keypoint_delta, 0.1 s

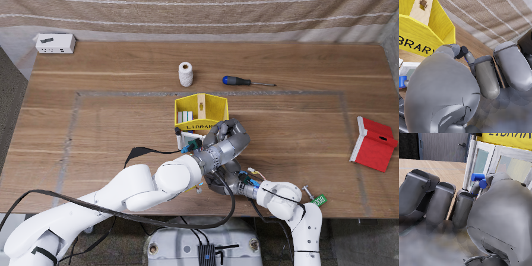R 20 901 372, -60 -34 73, 66 -72 21, 12, tips -32 -154 229, -28 -171 229, -14 -149 134, 6 -152 126, 27 -156 120. L 76 781 398, -3 27 96, 100 0 3, 11, tips -37 156 228, -38 174 228, -9 137 133, 10 139 129, 36 142 125. Camera 1037, 0 90 43, 100 0 0

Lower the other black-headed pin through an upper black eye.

R500500500508491503492508498t500500500i500500500 L501501500491497500514498501i500500500m500500500l500500500
